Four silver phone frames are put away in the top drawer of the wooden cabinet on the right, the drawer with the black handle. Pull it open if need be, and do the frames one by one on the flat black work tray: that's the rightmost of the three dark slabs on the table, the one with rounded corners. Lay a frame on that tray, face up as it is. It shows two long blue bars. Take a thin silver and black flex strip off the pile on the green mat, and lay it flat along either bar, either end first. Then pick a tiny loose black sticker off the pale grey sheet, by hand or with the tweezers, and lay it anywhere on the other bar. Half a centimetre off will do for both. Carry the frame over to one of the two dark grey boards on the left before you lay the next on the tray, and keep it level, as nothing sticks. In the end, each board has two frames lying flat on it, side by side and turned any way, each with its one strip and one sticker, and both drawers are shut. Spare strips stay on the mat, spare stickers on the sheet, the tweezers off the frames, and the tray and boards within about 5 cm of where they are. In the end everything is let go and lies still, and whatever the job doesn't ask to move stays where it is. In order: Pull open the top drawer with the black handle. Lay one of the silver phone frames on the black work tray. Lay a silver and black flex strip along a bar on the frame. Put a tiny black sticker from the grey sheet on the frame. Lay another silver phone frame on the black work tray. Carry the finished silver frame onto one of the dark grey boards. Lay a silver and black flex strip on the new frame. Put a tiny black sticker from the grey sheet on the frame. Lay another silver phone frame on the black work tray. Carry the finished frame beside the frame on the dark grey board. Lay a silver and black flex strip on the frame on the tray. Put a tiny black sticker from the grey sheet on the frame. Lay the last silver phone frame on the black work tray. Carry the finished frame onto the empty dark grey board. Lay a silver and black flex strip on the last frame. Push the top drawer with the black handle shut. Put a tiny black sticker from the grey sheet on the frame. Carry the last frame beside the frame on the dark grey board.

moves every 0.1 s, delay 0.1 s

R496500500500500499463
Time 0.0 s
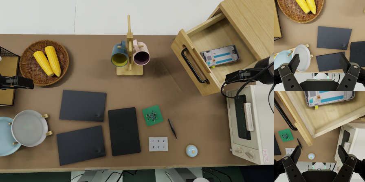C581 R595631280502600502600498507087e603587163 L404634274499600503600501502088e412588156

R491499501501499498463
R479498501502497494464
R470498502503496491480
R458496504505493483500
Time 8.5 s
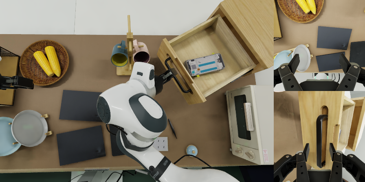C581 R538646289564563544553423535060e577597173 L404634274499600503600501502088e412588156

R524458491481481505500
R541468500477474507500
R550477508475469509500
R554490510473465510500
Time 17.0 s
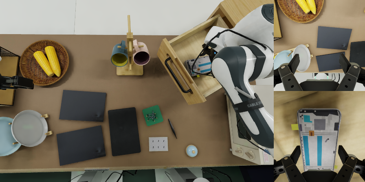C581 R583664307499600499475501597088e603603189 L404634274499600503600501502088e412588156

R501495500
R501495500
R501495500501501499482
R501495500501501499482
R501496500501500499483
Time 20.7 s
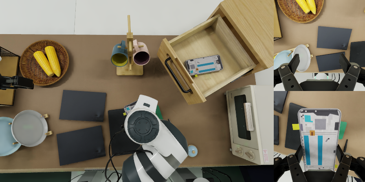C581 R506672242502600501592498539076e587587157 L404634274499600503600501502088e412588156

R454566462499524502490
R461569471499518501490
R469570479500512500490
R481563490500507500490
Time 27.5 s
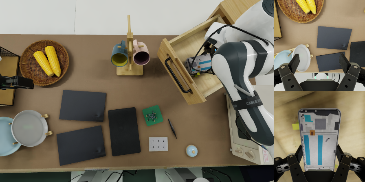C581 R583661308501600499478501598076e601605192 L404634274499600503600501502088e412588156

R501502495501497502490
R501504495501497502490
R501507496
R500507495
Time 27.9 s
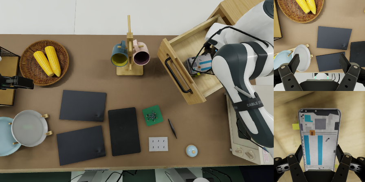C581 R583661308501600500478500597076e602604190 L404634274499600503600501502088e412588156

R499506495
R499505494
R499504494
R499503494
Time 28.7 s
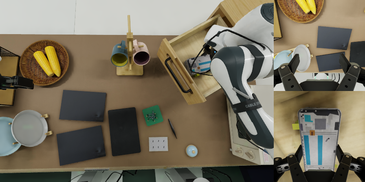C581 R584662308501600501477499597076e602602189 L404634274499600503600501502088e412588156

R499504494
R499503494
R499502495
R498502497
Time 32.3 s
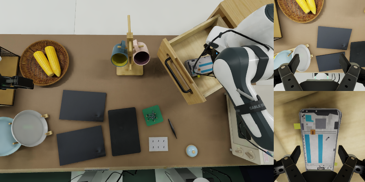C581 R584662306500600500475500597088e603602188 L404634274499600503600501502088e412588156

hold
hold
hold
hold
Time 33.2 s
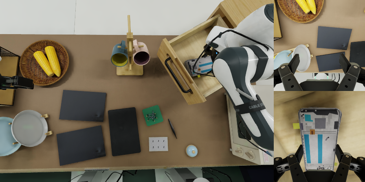C581 R584662306500600500475500597075e602602188 L404634274499600503600501502088e412588156

R499500500500500501495
R499499500500500501495
R499494500500500501485
R499489500
R500475500
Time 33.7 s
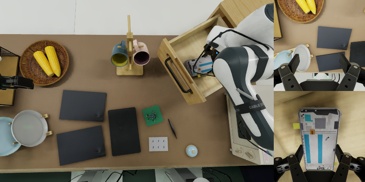C581 R584661307500600500475500597075e602602189 L404634274499600503600501502088e412588156

R501464500
R502447501502499501490
R501436502504499501490
R492436495505500501490
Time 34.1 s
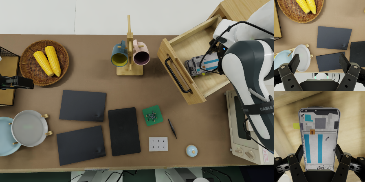C581 R585650306500600501476499597075e602602189 L404634274499600503600501502088e412588156

R483442489506500501490
R466460475500505500490
R453475461494510500490
R441487451493516500490
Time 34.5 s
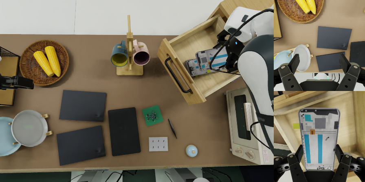C581 R580634303499600505479495598075e600602188 L404634274499600503600501502088e412588156

R435494447496521500490
R435498443498525500490
R437500437498527500490
R440505437500530501490
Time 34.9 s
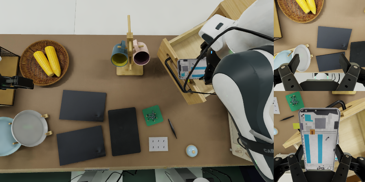C581 R560631290501600500500500600075e594598182 L404634274499600503600501502088e412588156

R442510440501532501490
R446521442501533501490
R449529444501534501490
R452538447502534500490
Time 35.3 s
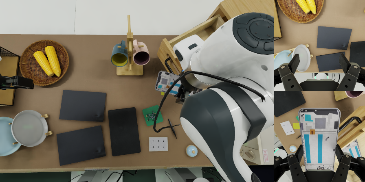C581 R540633273501600499531501595075e591592171 L404634274499600503600501502088e412588156

R455544449502535500490
R458551452502535501490
R461555454502535501490
R464558456502535501490
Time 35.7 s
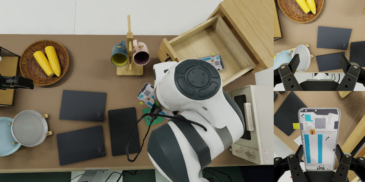C581 R524645260501600499562500578075e590589163 L404634274499600503600501502088e412588156

R465559456502534501490
R464559456502533501490
R463559455502532501490
R462560455502531502490
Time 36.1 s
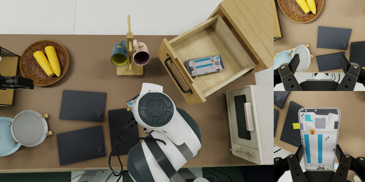C581 R511663249502600499585499553075e588588160 L404634274499600503600501502088e412588156

R461561456502529501490
R460564457502527501490
R459567459502524501490
R467571468502518501490
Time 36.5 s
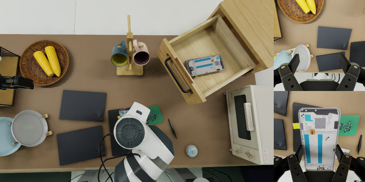C581 R498681236501600498597500526075e585589159 L404634274499600503600501502088e412588156

R475572476502512500490
R487565487502506500490
R495556494503503500490
R500543498503501500490
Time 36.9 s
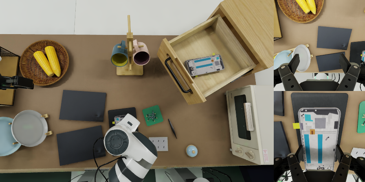C581 R489703228501600498599500513075e579592164 L404634274499600503600501502088e412588156

R502534499
R502525499
R502520499
R503513499
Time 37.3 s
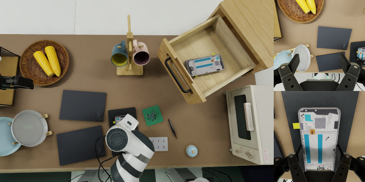C581 R489712228501600498599500512075e577595167 L404634274499600503600501502088e412588156

R503507499
R503503499
R504502499
R504502499
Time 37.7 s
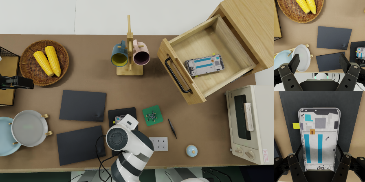C581 R488714228501600498599500512075e576595168 L404634274499600503600501502088e412588156

R504502499
R504501498
R504500498
R504498498
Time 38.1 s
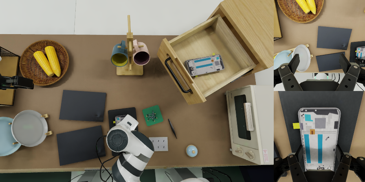C581 R488715228500600499599500513075e576595168 L404634274499600503600501502088e412588156

R503496499
R502496500
R501497500
hold
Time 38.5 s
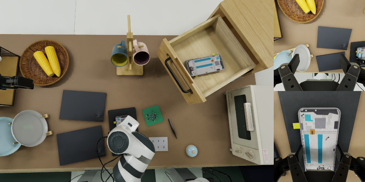C581 R489714228500600501599500513075e577595167 L404634274499600503600501502088e412588156

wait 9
R499503500
R499505501
R498508501
R498511501
R497512502
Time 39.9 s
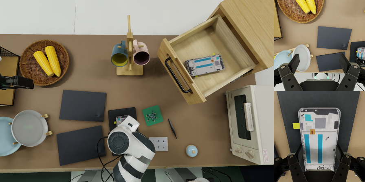C581 R490715228501600500599499513075e577595167 L404634274499600503600501502088e412588156

R497511502
R497509502
R498507502
R498506502
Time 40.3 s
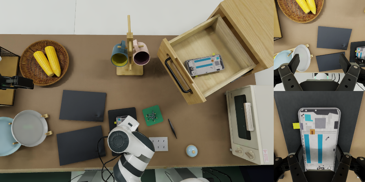C581 R490717227501600500599499512076e576595168 L404634274499600503600501502088e412588156

R499505502
R499504502
R499503502
R498503502501500501514
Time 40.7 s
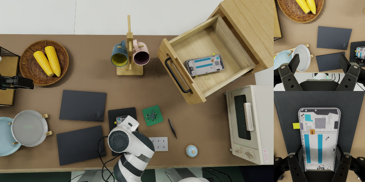C581 R490718227501600500599499512076e576596169 L404634274499600503600501502088e412588156

R498503502501500501513
R499502501500500500512
R500502501500500500505
R500497501
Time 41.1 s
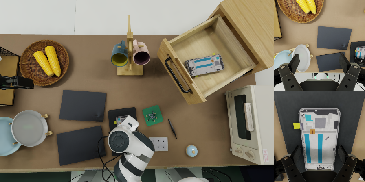C581 R489718228501600500599499512088e576596169 L404634274499600503600501502088e412588156

R500491501
R501479502
R503468503
R512467507499506500500
R521470509498513499500
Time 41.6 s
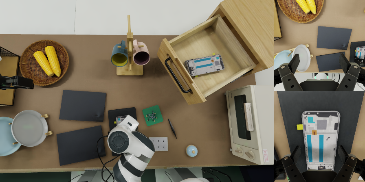C581 R489714230499600502599500512088e577595168 L404634274499600503600501502088e412588156

R529479512497524499500
R533487512496533499500
R535493511496541500460
R535495509496546500460
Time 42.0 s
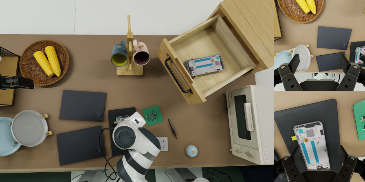C581 R495710236500600504599500488087e579593166 L404634274499600503600501502088e412588156

R533495508496550501460
R531494507496551501460
R530494507497552502460
R530494508497552502465
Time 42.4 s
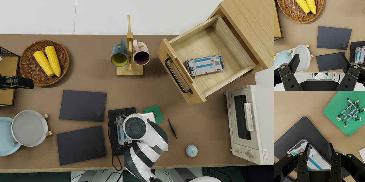C581 R504711242501600503581500441041e581592166 L404634274499600503600501502088e412588156

R529495508497548502477
R527495508497545502492
R524495506498537502500
R522495505498531502500
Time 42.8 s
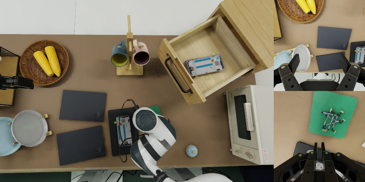C581 R513711248502600502544501410012e583592166 L404634274499600503600501502088e412588156

R516495501498522503500
R512495499497515503500
R506495496497509503500
R502495494498505503500
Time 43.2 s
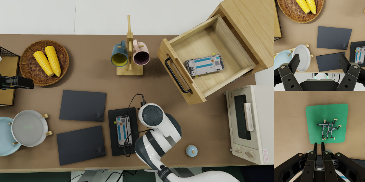C581 R519711251503600502524501403012e584592166 L404634274499600503600501502088e412588156

R500495492498503503500
R499495491498502503500
R499495492498502503500
R499495492498501503500
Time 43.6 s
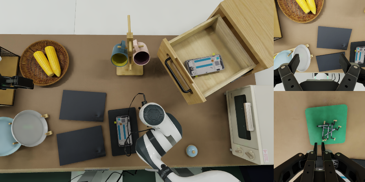C581 R519711251503600502521501402012e584591166 L404634274499600503600501502088e412588156

R500495493498501502500
R500496495
R501498497
R500500498
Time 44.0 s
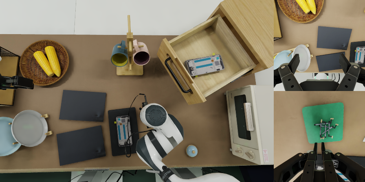C581 R519710250501600501519500402012e584591165 L404634274499600503600501502088e412588156

hold
hold
hold
hold
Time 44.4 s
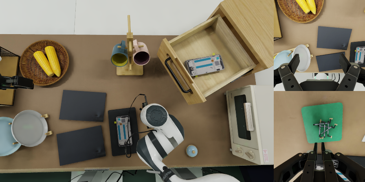C581 R519710250500600500520500402012e585591165 L404634274499600503600501502088e412588156

hold
R504501498
R508502495
R512508493
R513513491
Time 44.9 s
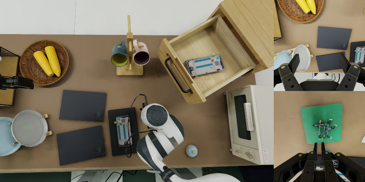C581 R520710249500600500520499402012e585591165 L404634274499600503600501502088e412588156

R510513493
R505512496
R501507500
R499503502
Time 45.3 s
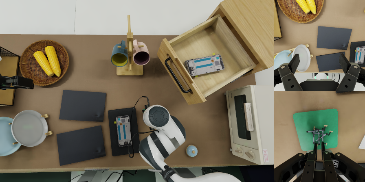C581 R523714247502600498520497402012e585590165 L404634274499600503600501502088e412588156

R499501503
R498500503
R498500503
R499500502
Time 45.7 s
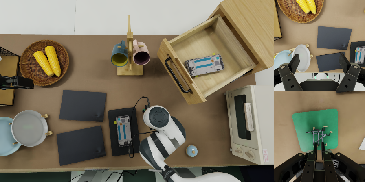C581 R523715247501600498520498402012e585590165 L404634274499600503600501502088e412588156

R500501501
R500501501
R501502500
R500503501
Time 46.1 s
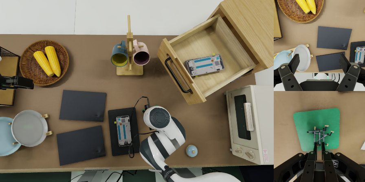C581 R523715247500600499520499402012e585590165 L404634274499600503600501502088e412588156

R501503500
R501504500
R501504500
R501505500
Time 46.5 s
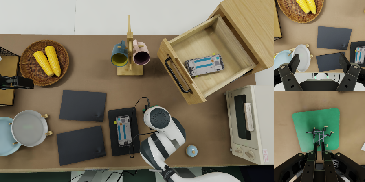C581 R523716247500600500520500402012e585590165 L404634274499600503600501502088e412588156

R501504500
R501504500
R501504500
R501504500
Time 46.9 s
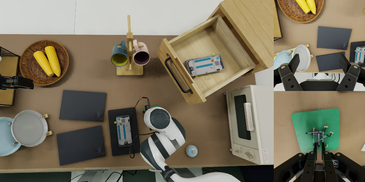C581 R523716247500600500520500402012e585590165 L404634274499600503600501502088e412588156

R501503500
R501503500
R501503500
R501503500
R501503500
R501503500
R501503500
R501503500
R501503500
R501503500
R501503500
R500502501
R499501502
R499501502
R499501502
R499500502500499500488
R499500502500499500488
R499500502500499500489
R498499501
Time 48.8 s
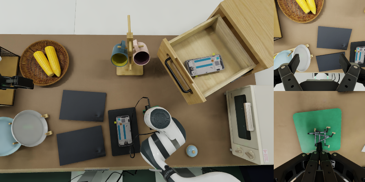C581 R523717247500600500520500402001e585591165 L404634274499600503600501502088e412588156

R498494501
R498489501
R498478501500497500499
R497467501500495500499
R491462494499486500499
